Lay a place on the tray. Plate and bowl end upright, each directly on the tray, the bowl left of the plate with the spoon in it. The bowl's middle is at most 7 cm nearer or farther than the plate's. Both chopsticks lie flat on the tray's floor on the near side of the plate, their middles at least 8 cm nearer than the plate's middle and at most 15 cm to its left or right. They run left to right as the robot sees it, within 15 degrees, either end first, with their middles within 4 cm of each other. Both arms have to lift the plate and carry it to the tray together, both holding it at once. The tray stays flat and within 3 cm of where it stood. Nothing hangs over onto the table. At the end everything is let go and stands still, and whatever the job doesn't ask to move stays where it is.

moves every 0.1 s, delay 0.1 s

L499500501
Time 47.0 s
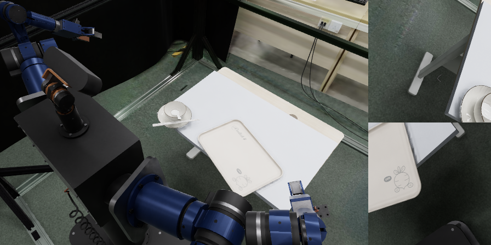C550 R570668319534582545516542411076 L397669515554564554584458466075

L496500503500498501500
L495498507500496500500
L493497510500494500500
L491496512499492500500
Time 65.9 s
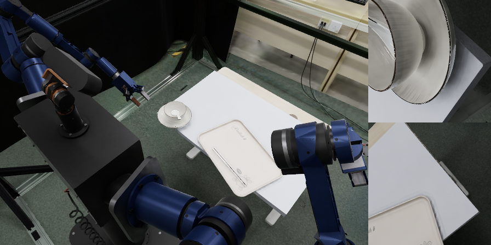C550 R600635345556573539517536408076 L446744485567569471434572519074

R518491571495493493500
R513502580495491494500
R506515587495490494500
R499529590495488496500
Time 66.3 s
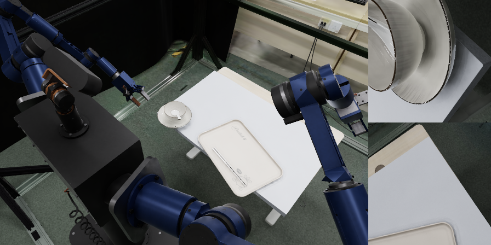C550 R606634380559569543532529410076 L446744485567569471434572519074

R490542592495486498500
R481555591495485499500
R471567587496484501500
R461578581496484503500
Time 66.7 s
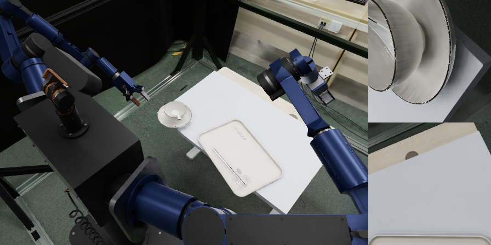C550 R599655420549570552552524418076 L446744485567569471434572519074

R452585573496484504500
R442589564497484506500
R435591553497484508500
R430589542497485509500
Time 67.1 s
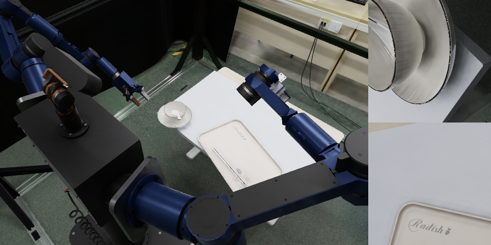C550 R576691449529575559568527432076 L446744485567569471434572519074

R426584532498486510500
R425577523498487510500
R427569515498488510500
R430560509499490510500
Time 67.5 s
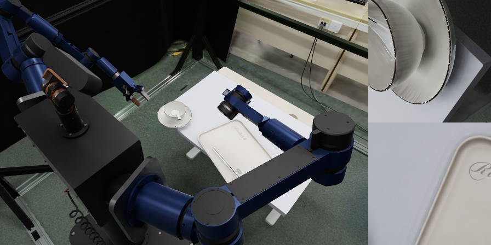C550 R544724461506579561576536446076 L446744485567569471434572519074

R437550504500492509500
R445540501500493508500
R455531499499494506500
R467522498499496504500
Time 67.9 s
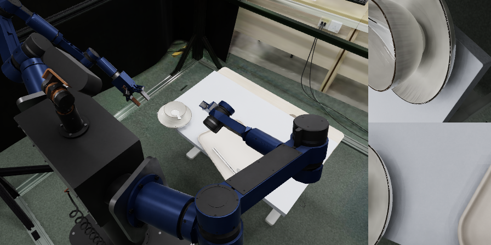C550 R521741462490579560577545454076 L446744485567569471434572519074

R481512499500498503500
R493504500
hold
hold
